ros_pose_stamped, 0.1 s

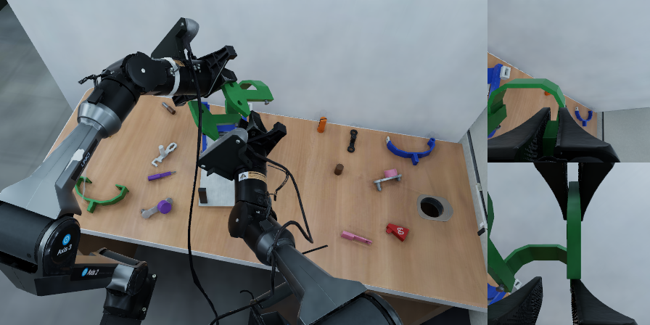R 299 -35 255, 98 22 -1, 15 -65 74, 27. L 352 17 309, 68 -50 -53, 12 -64 76, 10. Camera -178 -117 807, 56 11 -82, 20 -98 1
right_pose: {position: {x: 0.2988, y: -0.0355, z: 0.2551}, orientation: {x: 0.613, y: 0.357, z: 0.671, w: 0.216}}
right_gripper: {position: 0.0266}
left_pose: {position: {x: 0.3518, y: 0.0169, z: 0.3094}, orientation: {x: 0.849, y: 0.206, z: 0.312, w: 0.372}}
left_gripper: {position: 0.0098}

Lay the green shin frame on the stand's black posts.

right_pose: {position: {x: 0.2974, y: -0.0285, z: 0.2713}, orientation: {x: 0.590, y: 0.360, z: 0.689, w: 0.219}}
right_gripper: {position: 0.0265}
left_pose: {position: {x: 0.3500, y: 0.0148, z: 0.3047}, orientation: {x: 0.853, y: 0.206, z: 0.302, w: 0.371}}
left_gripper: {position: 0.0000}
